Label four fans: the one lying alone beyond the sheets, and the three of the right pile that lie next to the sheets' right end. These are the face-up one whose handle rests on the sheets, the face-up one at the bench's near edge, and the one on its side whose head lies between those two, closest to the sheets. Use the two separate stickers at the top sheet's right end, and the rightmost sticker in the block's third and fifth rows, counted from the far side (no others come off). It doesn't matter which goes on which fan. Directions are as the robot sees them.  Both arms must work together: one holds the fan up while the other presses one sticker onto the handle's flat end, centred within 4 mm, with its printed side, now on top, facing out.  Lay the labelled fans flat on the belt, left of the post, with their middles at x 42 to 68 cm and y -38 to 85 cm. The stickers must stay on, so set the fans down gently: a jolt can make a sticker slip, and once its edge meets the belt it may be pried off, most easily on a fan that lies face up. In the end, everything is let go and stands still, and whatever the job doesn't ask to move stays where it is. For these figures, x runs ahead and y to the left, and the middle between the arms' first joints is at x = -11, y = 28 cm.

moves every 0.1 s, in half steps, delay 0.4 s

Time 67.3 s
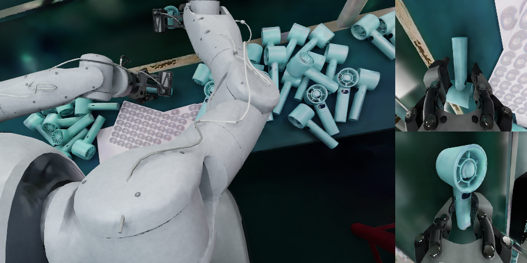C573 R451693396464575556512444582030e496617288 L426695329526594524484528405037e346604282

L498510504
R500504500 L498506502
R500504500
R502504500
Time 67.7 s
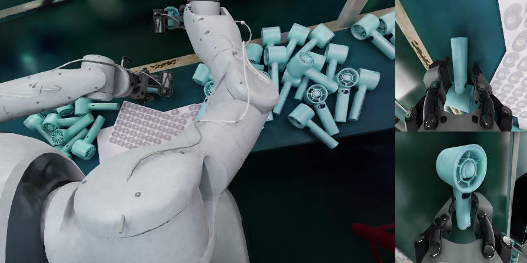C573 R451693396464575556512444582030e496617288 L426697330526594524484529405037e347604282

R500504500
R502504500
R502506500
R502506500
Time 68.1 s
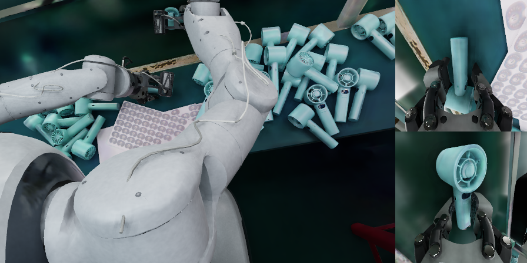C573 R451694396464575556512444582030e495617288 L426697330526594524484528405037e348604282

R502508498
R502508498
R500500500
hold
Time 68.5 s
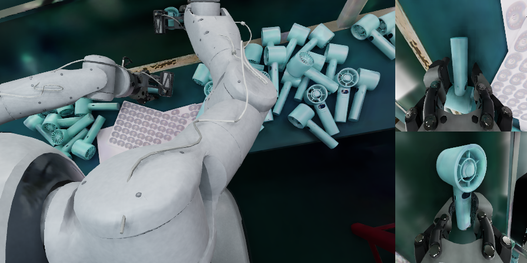C573 R451694396464574556512444582030e495617289 L426697330526594524484528405037e348604282

hold
hold
hold
R500502500500500502514 L500500502500500500473
